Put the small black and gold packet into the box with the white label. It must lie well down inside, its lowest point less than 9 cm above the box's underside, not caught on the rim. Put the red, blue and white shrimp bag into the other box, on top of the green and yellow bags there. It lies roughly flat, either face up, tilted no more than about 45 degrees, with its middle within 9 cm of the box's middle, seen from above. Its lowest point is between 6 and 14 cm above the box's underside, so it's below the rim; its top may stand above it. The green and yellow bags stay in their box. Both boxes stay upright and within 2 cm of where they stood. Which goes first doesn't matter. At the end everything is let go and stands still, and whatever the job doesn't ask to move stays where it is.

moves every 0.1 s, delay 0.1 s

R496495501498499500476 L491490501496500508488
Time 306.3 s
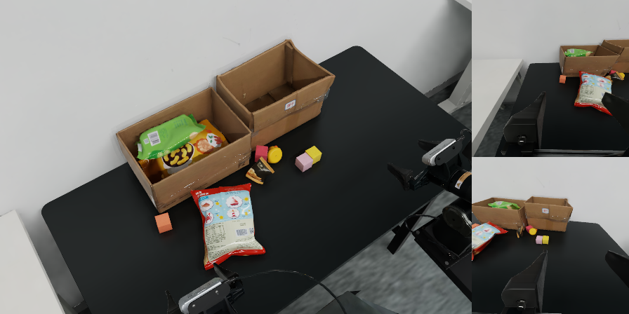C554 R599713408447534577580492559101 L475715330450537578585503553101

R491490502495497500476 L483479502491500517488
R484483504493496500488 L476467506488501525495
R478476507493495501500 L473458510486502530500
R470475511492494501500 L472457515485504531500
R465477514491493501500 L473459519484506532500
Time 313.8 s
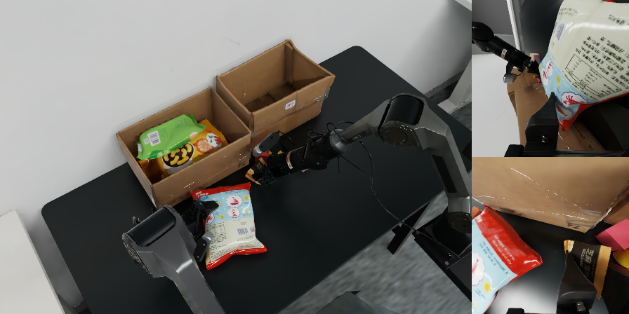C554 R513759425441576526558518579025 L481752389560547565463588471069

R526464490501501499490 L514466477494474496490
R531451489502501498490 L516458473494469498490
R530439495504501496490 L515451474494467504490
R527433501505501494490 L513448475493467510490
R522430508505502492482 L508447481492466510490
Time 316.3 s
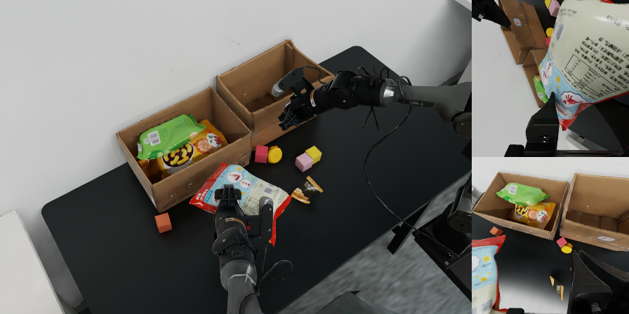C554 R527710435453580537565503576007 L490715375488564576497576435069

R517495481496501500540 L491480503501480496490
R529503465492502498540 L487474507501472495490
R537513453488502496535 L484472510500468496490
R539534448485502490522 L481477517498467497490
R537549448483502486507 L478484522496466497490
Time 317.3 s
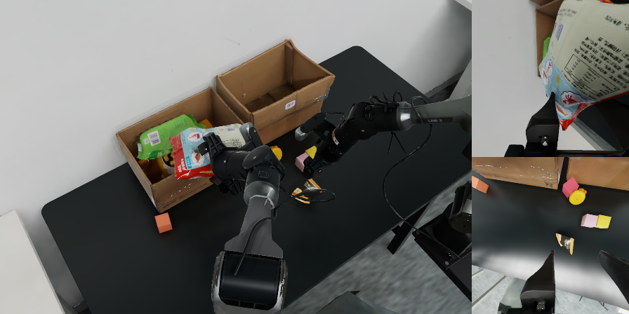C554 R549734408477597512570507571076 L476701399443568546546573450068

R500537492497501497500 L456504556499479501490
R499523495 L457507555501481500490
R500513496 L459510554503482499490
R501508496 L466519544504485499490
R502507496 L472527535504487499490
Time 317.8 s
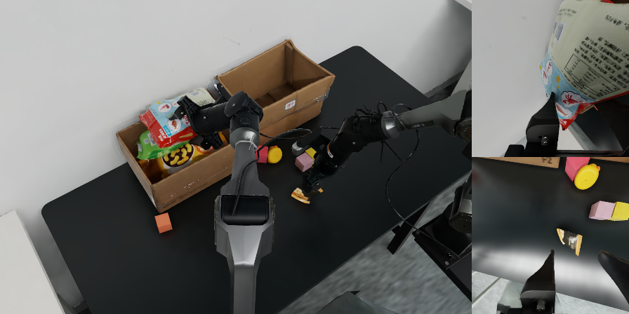C554 R549741407479597511571507571076 L461704424433567532559574467068

R502507495 L481531520502491500490
R502507495 L488531510501494500490
R502505496 L493524502501496500490
R501503498 L494516501501497501490
L494508501
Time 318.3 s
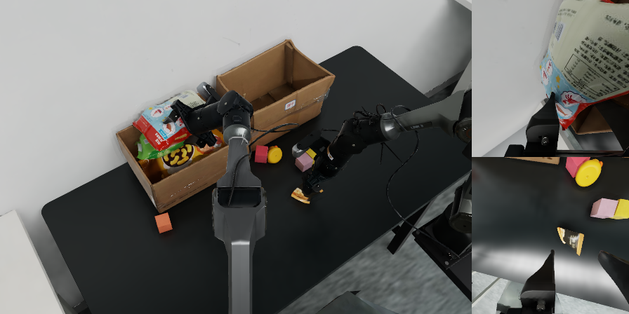C554 R549743406480597510571507570076 L458716429432568527563573473068

L494503500
L494501500
L494500500
L495500500
L494500500
L495501500
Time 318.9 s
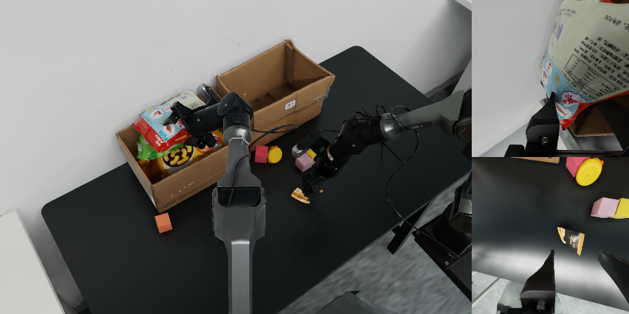C554 R549743406480597510571507570076 L457717429431568527562574473068

L496502499
L498501499
hold
hold
hold
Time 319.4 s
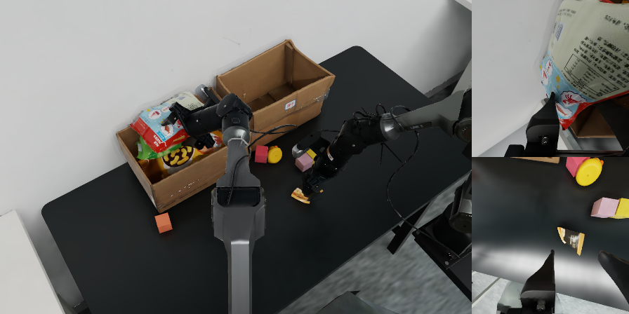C554 R549743406480597510571507570076 L456717429431567527561574473068

R498509501500499499500 L500500501
R495517501500498499500 L499501502
R491528503501496500500 L498501503
R488534504502495500500 L498501503
R488531504502495501500 L498501503
R490526504501495500500 L498501503
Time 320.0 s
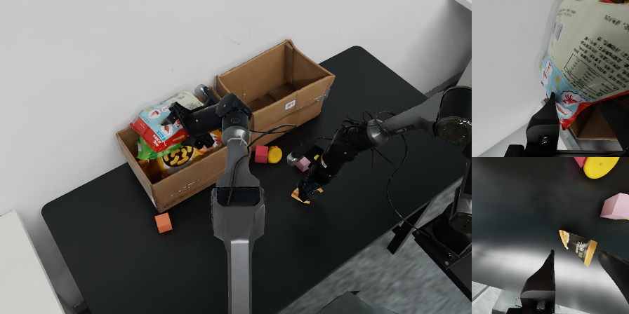C554 R547753407481598509570507572076 L456718430431567527561574474068

R492518504502495501500 L498501502
R492513504502496501500 L499501502
R492505504502498502500 L499501502
R493501503 L499501502
R494498503 L499501502
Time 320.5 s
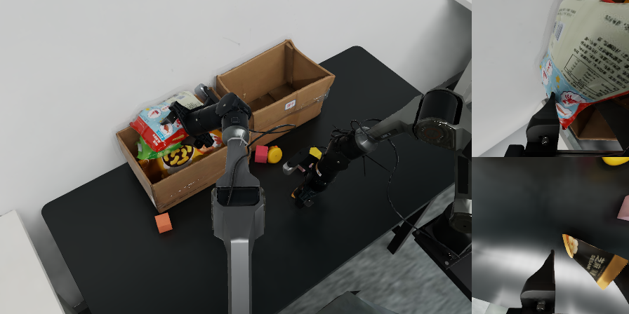C554 R546761407481598509567506574076 L456718430430567527561575473068

R495497503
R495497504
R495497503
R495497503
R497498502
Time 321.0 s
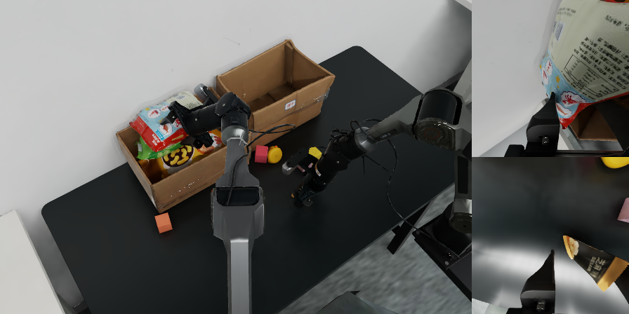C554 R545760407481598510567506574076 L455718430430567526561574473068

R498499501
hold
hold
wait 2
R500500500500499500460 L500500501501500499531
R500500500500499500460 L500500501501500499531
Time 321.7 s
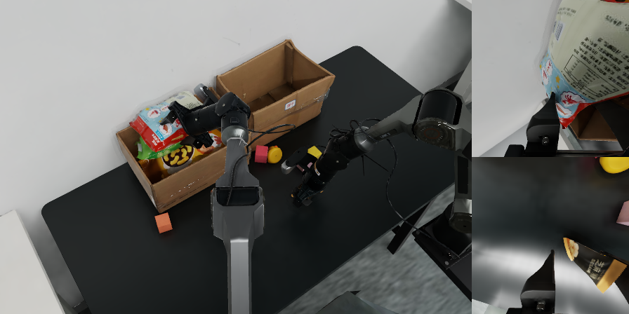C554 R545760408480597510566506575061 L455718430430567527561574473075

R500500500500500500460 L501501500501500500523
R500500500499500500467 L502500498
R500500500499500500478 L503500497
R502501500499500499481 L502499497
R502500500500501499481 L501499497
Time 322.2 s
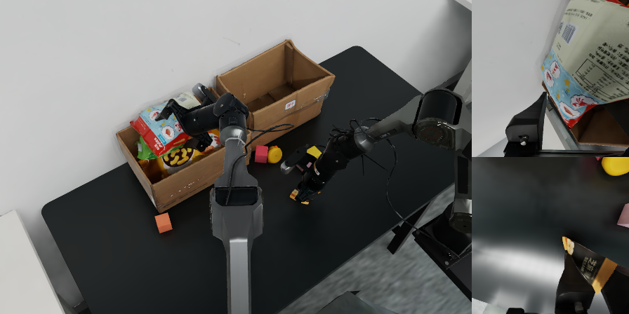C554 R544760408480597510565506576028 L455718431431567528562574475098

R502500500500501499481 L500498497
L500498498
L500497498
L501497499
L501498499
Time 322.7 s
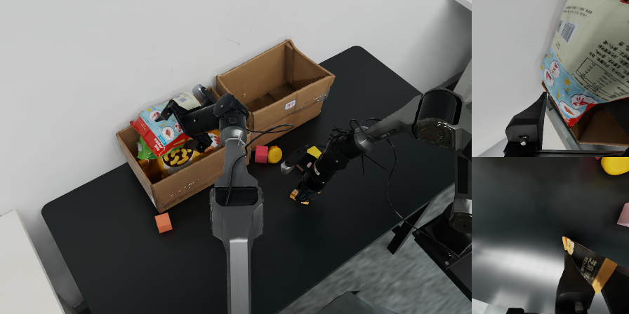C554 R544760408480597510566506575028 L455719430431567527562574474098

hold
hold
hold
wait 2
R503487498 L508492496
R506474497 L517484492501501500500
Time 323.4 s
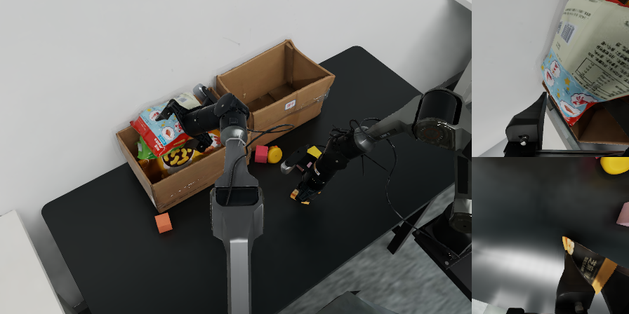C554 R545760408480598510566505575027 L455718430431567527561575474098

R508452499 L530472488502502500500
R509437501501500502490 L538464485505503499500
R504428511504500505490 L540463484506504499500
R498423522506501508490 L539465485506504499500
R492424533508501509490 L530474488505503499500
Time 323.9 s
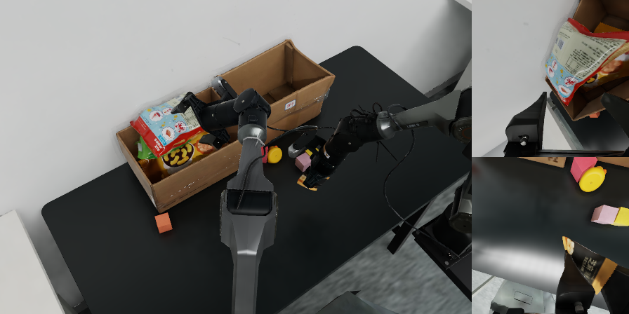C554 R547736410478597513566506575027 L470703425432565535559576474098

R490425539509501508490 L523481490504502498500
R488434548509502506490 L513491494503501499500
R487441556508504505490 L505498497
R485456566507506503490 L501502499
R484471572506507501490 L500503500
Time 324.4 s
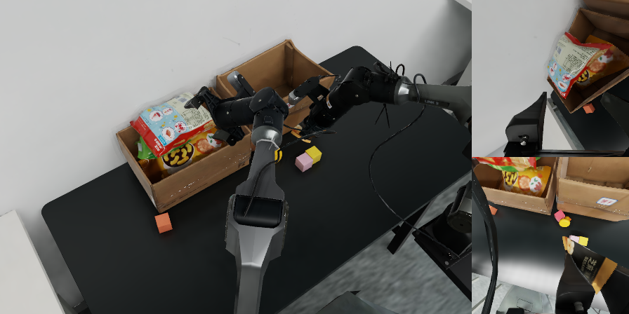C554 R541711428470592524570505572027 L476697422433564539559577475098

R483484576505507500490 L500503500
R483490577505507501490 L500502501
R482492578506506502490 L500502501
R482492578508506503490
R483505576507505503490
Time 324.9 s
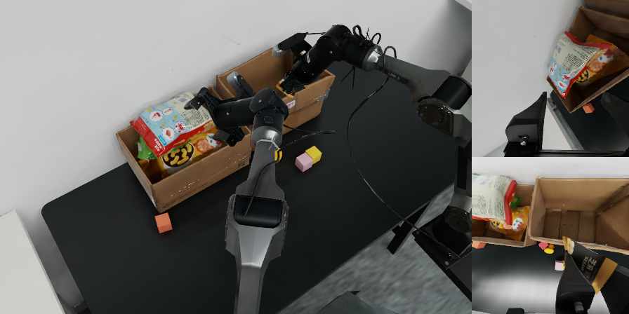C554 R531705463471589535578501563027 L476697422433564539559577475098

R484517573506504503490
R489542554502503500490
R494562536497502497490
R496573522494501495490
R496575516494500495490
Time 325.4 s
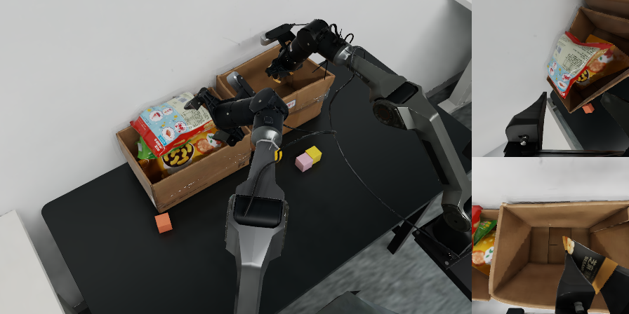C554 R527721484474589537582499558027 L476697422433564539559577476098

R498568512495500497490
R498560510496500498490
R496544510
R495532510500500502490
R495520509
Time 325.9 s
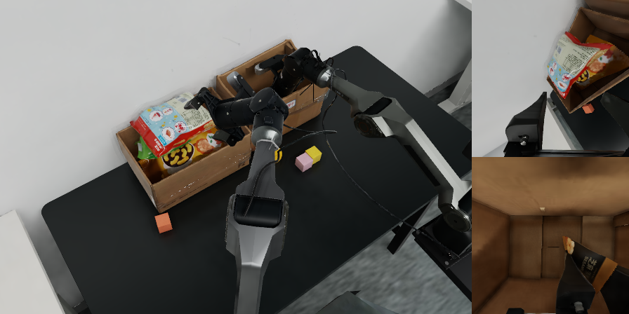C554 R528752487482594529582498557027 L476697422433564539559577476098

R494512508502500503490
R495504507502500503490
R495498506503500503490
R495495505502500503490
R496494505502500503490
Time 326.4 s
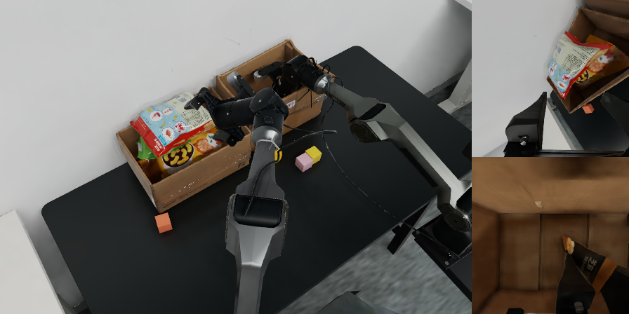C554 R528757488482594529582498557027 L476697422433564539559577476098

R496494504502499503490
R498495503
R498495503
R498494503
R498495502
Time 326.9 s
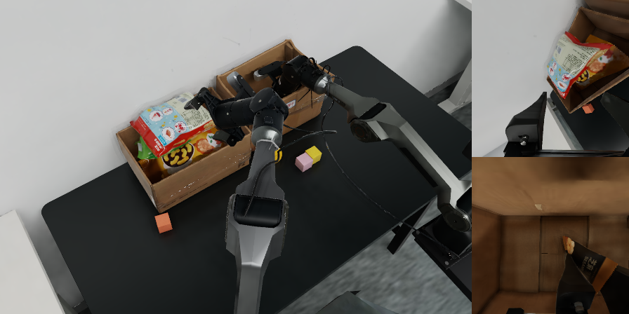C554 R527756489480593530582499557027 L476697422433564539559577476098

R499498501
hold
hold
hold
hold
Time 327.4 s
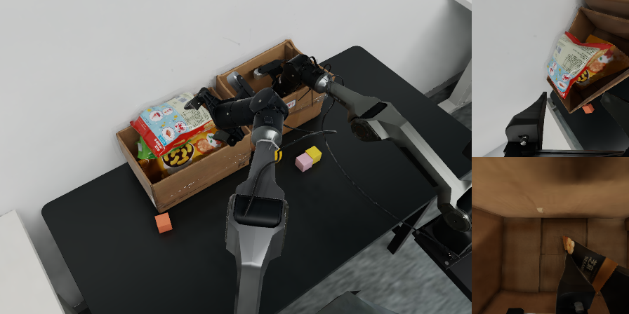C554 R527755489480593530582499557027 L476697422433564539559577476098

hold
R500499500500500500536
R500499500500500500536
R500499500500500500526
R500500500500500500506
hold
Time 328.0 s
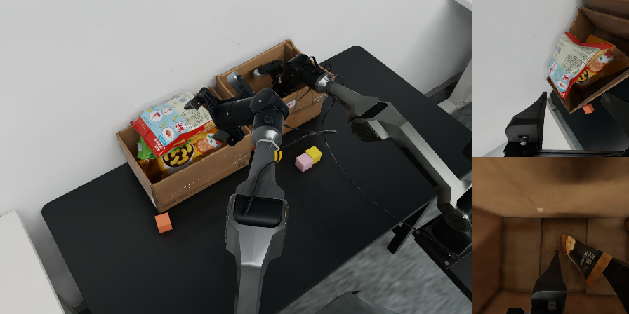C554 R527755489480593531582499557062 L476697422433564539559577476098

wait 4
R500488499
R499476498501500501500
R500456496503500501500
R500443493504499502500
R501434490504499503500
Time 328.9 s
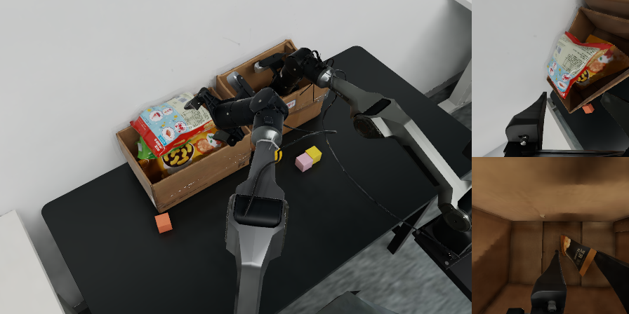C554 R527743489477592533582500557062 L476697422433564539559577476098

R502431488505499503500
R501433486506498503500
R501436484506498503500
R501446485505498502500
R502454486505498501500
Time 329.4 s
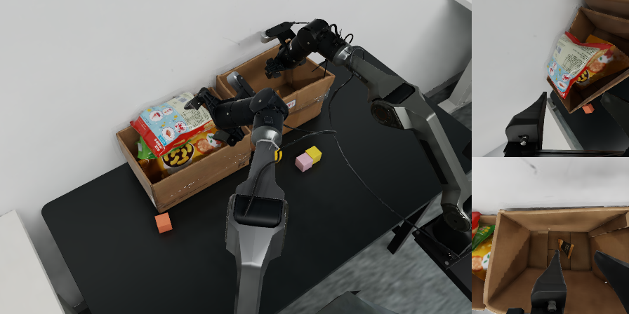C554 R527715486470586541581501558062 L476697422433564539559577476098

R503468488503499500500
R502477490502499500500
R502490492
R501500494
R500504495
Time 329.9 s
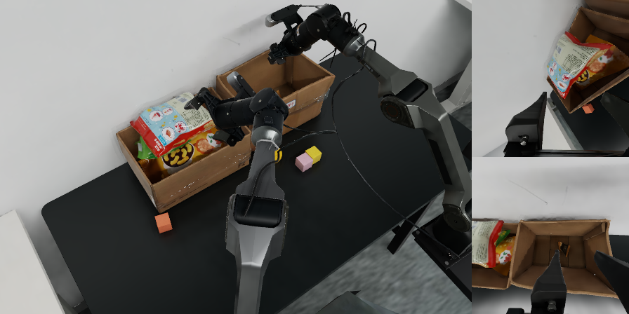C554 R527701484467583545581501559062 L476697422433564539559577476098

R500505496
R500505496
R499505496
R499504497
R500503498
hold
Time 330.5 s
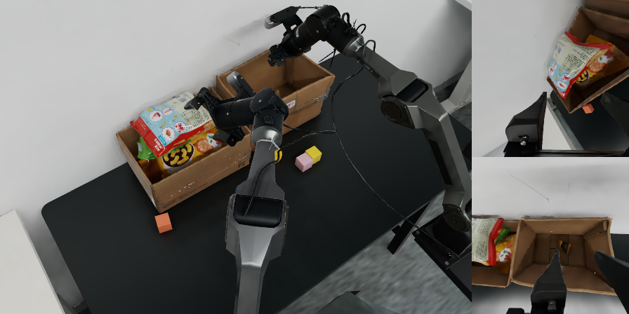C554 R527702482468584544580500559062 L476697422433564539559577476098

hold
hold
hold
hold
hold
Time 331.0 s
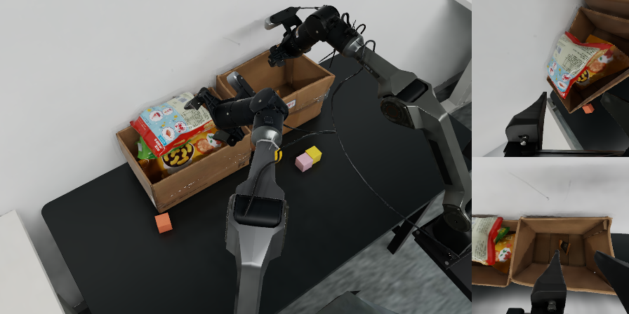C554 R527703482468584544580500559062 L476697422433564539559577476098

hold
hold
hold
hold
hold
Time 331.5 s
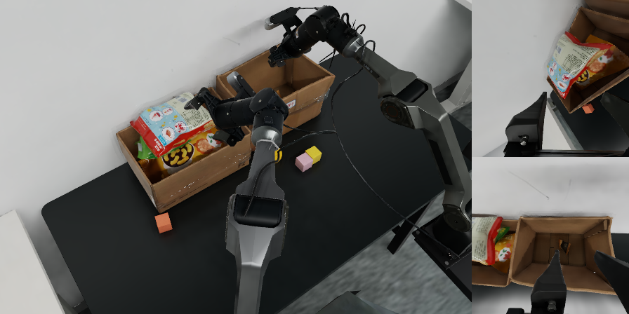C554 R527703482468584544580500559062 L476697422433564539559577476098

hold
hold
hold
hold
hold
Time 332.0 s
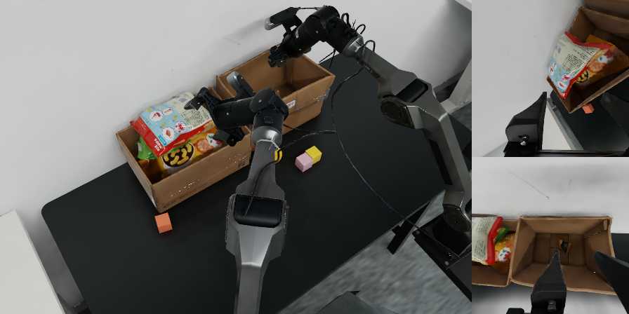C554 R527703482468584544580500559062 L476697422433564539559577476098

done
